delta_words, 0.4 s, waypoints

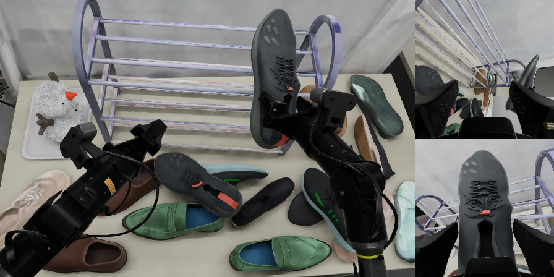R 199 568 366, -32 36 88, 90 40 16, 87. L -64 589 283, 43 43 79, 53 -83 17, 82. Camera 1046, 8 90 44, 100 -9 0

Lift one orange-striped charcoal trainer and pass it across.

R left 128 down 49 near 69 tipnear 12 ccw 24 tipleft 2 close 41 L right 0 tipaway 0 close 1
